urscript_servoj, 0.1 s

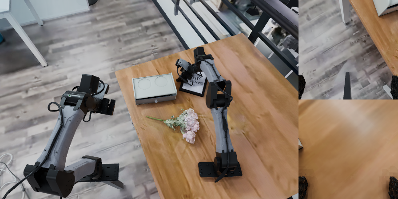R joints 3 159 145 -57 -33 -59, 581 -170 14, 23 56 -79, 92 -39 -1, 89. L joints -11 68 70 -68 1 0, 256 245 220, 39 -9 -91, -22 -98 1, 94. Camera -143 29 952, 51 0 -86, -2 -100 -2
servoj([0.0574, 2.7805, 2.5262, -0.9937, -0.5816, -1.0243]) # right
rq_move(14) # right
servoj([-0.1990, 1.1799, 1.2142, -1.1858, 0.0131, 0.0076]) # left
rq_move(0) # left

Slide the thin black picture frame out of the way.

servoj([0.0284, 2.7552, 2.4959, -1.0295, -0.5570, -1.0568]) # right
rq_move(10) # right
